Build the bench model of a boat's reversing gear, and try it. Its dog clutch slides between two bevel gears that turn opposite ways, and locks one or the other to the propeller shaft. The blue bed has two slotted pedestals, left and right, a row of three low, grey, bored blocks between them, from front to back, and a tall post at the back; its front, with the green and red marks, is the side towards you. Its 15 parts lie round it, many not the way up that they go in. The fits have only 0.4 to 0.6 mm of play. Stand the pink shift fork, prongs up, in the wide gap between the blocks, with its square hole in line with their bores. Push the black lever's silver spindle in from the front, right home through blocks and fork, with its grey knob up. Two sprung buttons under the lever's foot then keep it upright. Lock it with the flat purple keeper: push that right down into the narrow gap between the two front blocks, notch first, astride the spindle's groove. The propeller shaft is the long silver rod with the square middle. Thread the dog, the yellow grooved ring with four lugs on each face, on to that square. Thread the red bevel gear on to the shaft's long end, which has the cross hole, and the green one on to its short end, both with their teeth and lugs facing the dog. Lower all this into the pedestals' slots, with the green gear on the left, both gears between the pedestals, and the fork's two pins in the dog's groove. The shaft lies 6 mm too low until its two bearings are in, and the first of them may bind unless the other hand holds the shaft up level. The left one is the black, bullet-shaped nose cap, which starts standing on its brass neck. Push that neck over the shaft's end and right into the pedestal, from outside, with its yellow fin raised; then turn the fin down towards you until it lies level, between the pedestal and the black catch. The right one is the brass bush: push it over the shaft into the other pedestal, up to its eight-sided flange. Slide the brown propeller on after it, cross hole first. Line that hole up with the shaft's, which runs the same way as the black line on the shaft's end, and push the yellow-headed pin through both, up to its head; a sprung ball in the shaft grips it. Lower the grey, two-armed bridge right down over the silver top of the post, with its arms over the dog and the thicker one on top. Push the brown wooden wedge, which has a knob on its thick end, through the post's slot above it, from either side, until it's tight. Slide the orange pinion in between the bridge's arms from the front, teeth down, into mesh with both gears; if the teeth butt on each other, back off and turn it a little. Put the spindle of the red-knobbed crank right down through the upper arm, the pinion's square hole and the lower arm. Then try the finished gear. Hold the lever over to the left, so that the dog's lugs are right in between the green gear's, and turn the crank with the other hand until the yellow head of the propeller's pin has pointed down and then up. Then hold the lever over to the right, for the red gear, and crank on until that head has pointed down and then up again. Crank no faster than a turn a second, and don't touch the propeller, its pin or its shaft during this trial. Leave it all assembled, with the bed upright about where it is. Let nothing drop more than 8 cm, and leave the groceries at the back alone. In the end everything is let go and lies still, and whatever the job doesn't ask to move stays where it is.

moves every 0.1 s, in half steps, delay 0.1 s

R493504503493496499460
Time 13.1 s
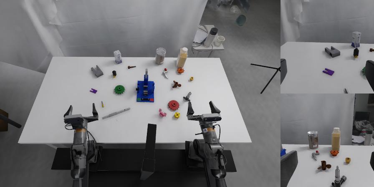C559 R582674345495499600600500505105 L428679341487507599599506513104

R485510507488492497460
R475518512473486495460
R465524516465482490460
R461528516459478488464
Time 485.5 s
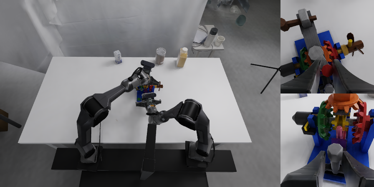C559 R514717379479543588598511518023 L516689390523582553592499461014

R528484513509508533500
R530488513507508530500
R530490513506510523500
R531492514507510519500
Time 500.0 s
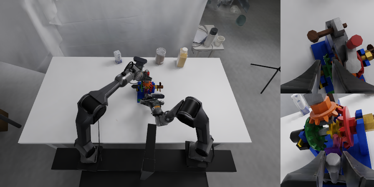C559 R517716381472534590592535515023 L506691399521584551593500462013

L537492533
L542492525
L539492517
L538490511
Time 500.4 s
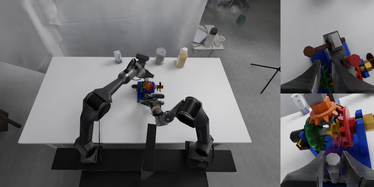C559 R517716381472534590592535515023 L510691403521584551593500462013

L537490509505502497500
L535490508506502499500
L530492508506502499500
L531492505506502499500
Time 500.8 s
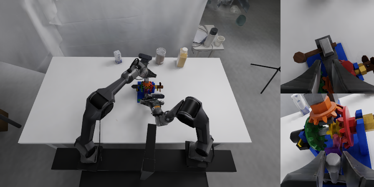C559 R517716381472534590592535515023 L513691404520584551593500462013

L534492502505502497500
L532492503505502496500
L526490504505502496500
L520490506505502496500
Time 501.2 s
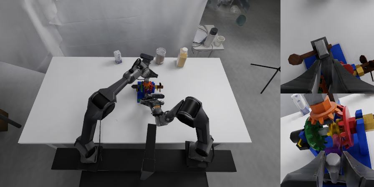C559 R517716381472534590592535515023 L515691404520584551593501462013

L520490504505502496495
L520490504505504496495
L520490504505502496495
L518490505505502496495
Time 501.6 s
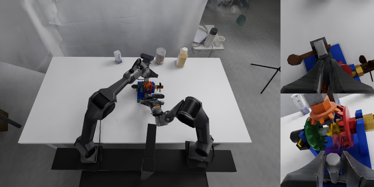C559 R517716381472534590592535515023 L515691404520584551593501462004

L518490505505502496500
L515492504505502496500
L511494504
L509496505
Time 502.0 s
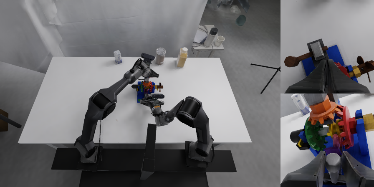C559 R517716381472534590592535515023 L516690404521583552592501462000

L506496504
L505498502
hold
hold
